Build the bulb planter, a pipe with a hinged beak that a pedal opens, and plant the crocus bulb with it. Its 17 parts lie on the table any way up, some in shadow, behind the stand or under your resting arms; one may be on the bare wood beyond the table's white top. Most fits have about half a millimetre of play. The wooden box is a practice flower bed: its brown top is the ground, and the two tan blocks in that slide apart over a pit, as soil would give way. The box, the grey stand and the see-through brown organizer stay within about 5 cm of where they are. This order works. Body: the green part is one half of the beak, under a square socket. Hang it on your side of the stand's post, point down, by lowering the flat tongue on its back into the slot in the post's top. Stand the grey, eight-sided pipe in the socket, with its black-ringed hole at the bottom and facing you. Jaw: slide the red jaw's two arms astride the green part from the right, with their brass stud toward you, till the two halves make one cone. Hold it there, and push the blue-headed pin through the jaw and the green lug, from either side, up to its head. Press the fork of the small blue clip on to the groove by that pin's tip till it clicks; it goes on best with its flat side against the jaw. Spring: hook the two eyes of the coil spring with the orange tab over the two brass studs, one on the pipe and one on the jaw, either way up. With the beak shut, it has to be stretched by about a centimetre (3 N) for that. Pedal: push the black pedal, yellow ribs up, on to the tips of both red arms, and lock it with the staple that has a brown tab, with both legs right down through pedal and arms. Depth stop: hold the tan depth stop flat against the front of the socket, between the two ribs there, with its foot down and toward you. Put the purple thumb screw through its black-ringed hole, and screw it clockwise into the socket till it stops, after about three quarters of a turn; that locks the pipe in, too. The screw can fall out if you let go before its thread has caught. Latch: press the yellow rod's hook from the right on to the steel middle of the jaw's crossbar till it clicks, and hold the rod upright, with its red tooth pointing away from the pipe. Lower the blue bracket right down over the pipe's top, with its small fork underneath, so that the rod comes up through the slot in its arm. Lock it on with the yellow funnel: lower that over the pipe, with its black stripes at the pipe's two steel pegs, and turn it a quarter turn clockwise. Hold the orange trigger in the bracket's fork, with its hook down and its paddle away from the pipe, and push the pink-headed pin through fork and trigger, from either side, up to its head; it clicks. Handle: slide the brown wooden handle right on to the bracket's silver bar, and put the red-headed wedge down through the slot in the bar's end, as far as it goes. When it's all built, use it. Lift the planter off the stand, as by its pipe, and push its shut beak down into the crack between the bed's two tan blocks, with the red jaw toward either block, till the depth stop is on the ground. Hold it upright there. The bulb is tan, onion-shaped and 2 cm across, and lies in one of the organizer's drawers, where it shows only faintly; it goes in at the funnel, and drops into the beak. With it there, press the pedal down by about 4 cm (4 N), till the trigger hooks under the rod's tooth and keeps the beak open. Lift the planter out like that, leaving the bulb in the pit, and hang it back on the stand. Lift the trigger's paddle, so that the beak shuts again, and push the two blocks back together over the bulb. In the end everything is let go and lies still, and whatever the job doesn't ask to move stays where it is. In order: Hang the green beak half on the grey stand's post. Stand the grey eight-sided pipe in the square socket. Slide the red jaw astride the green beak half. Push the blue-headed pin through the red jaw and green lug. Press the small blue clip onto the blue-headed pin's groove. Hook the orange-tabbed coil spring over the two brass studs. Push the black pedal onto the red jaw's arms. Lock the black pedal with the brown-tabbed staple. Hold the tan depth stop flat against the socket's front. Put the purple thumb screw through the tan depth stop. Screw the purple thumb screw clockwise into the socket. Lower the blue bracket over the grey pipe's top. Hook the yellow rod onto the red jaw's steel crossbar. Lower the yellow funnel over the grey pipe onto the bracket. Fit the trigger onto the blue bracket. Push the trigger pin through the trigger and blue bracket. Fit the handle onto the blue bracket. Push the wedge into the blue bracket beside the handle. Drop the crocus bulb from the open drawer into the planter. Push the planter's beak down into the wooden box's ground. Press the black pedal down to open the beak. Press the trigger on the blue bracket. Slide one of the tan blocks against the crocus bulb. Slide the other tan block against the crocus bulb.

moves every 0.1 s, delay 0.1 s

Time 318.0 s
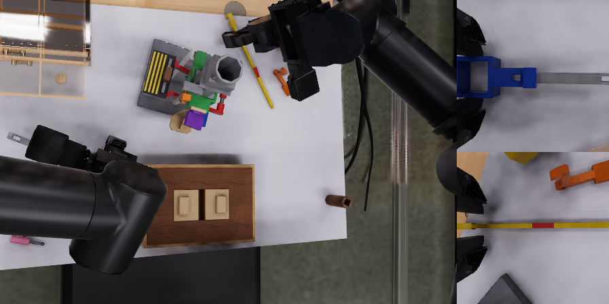C572 R577711321486596526412500453023e627609250 L507712247490599503536501593050e456597237

R500501500500499500478
R500501500500500500495
R500501500500500500495
hold
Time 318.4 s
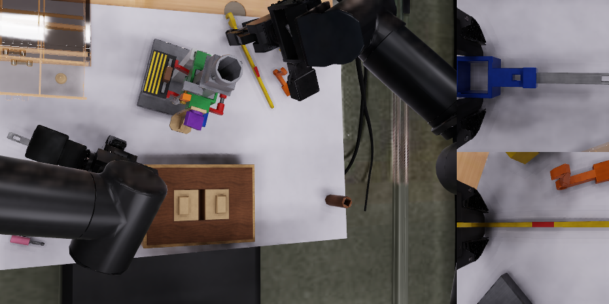C572 R576711321486596526412500453006e627608250 L507712247490599503536501593050e456597237

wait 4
R500487500
R500474501
R503469496498504504495
R506473488496508509495
R512480481494511511495
